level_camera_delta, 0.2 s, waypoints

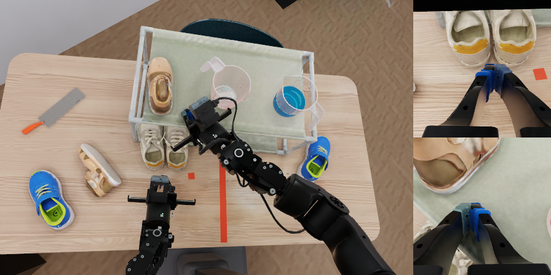R 60 662 245, -51 53 68, 80 -1 60, 0. L 15 783 100, 3 57 82, 100 1 -4, 0. Camera 864, 16 95 27, 99 -17 0

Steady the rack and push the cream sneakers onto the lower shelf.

R502510495496500498500 L483555500493486499500
